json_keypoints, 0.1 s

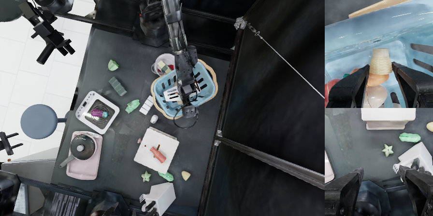R 95 -294 233, 7 42 -91, 99 -17 0, 56. L 203 146 40, 5 -19 -98, -87 -48 5, 35. Camera 145 48 758, -1 4 -100, 97 23 0
{"right": {"points": [87.1, -344.3, 342.3, 57.9, -288.1, 233.6, 132.4, -300.8, 233.4]}, "left": {"points": [196.8, 168.2, 157.7, 179.1, 132.3, 41.3, 226.9, 158.8, 38.8]}}

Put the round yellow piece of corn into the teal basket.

{"right": {"points": [87.0, -344.4, 342.3, 57.6, -288.1, 233.6, 132.7, -300.9, 233.3]}, "left": {"points": [195.7, 167.8, 147.5, 192.1, 141.5, 30.0, 209.6, 151.1, 29.1]}}
